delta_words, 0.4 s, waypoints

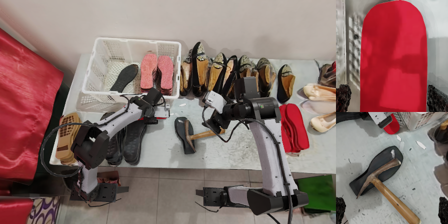R 175 654 261, -45 86 25, 49 0 87, 94. L -66 885 358, 14 96 26, 4 26 -97, 75. Camera 916, 1 92 38, 100 -1 0

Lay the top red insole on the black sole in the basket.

R right 0 tipaway 0 open 1 L right 3 down 1 near 12 tipnear 6 tipright 1 open 1
